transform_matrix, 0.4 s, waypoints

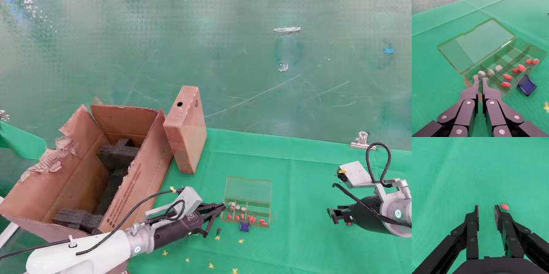R 572 -166 48, 41 19 -89, 43 -90 1, 24. L 533 141 40, 64 -57 -52, -66 -75 0, 4. Camera 227 28 725, 62 24 -75, 22 -97 -12
right matrix: 0.803 0.433 0.410 0.572 0.389 -0.901 0.191 -0.166 0.452 0.006 -0.892 0.048; gripper: 0.024
left matrix: 0.385 -0.665 0.640 0.533 -0.343 -0.747 -0.569 0.141 0.857 0.000 -0.516 0.040; gripper: 0.004

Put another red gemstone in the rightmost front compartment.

right matrix: 0.817 0.420 0.395 0.586 0.375 -0.908 0.188 -0.201 0.438 -0.005 -0.899 0.038; gripper: 0.025
left matrix: 0.393 -0.668 0.632 0.529 -0.353 -0.744 -0.567 0.142 0.849 -0.001 -0.528 0.035; gripper: 0.003
